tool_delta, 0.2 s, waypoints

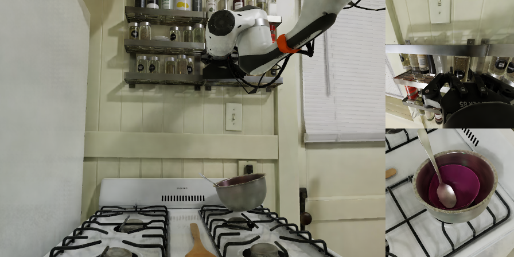R 103 -342 956, 9 -4 100, -100 0 9, 43. Camera 209, 0 -9 100, 100 0 0

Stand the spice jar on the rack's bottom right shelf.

R501514527498498500460
